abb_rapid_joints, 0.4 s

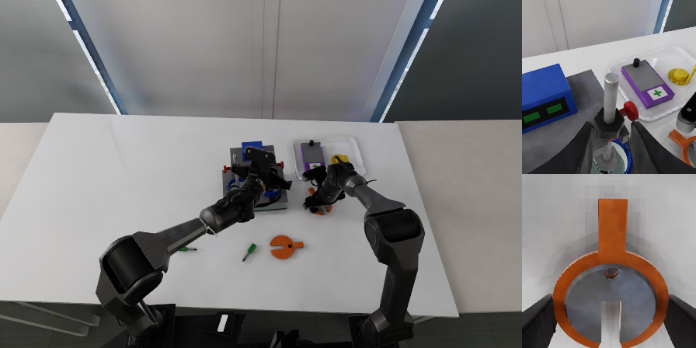R joints 18 116 -76 3 50 -16, 388 -186 30, 8 5 -100, 49 -87 0, 77. L joints -48 98 -71 65 26 -85, 398 -2 230, 83 -27 -49, -31 -95 0, 29. Camera -107 9 960, 55 1 -84, 4 -100 1
T_ROB_R: MoveAbsJ [17.9,116.4,-76.5,3.3,49.8,-16.3], vmax, fine, tool0;
T_ROB_R: g_MoveTo 77.2;
T_ROB_L: MoveAbsJ [-48.3,97.7,-70.6,65.4,25.7,-84.5], vmax, fine, tool0;
T_ROB_L: g_MoveTo 29.4;

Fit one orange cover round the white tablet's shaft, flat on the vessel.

T_ROB_R: MoveAbsJ [18.1,115.7,-77.0,3.1,50.8,-16.0], vmax, fine, tool0;
T_ROB_R: g_MoveTo 65.5;
T_ROB_L: g_MoveTo 30.1;
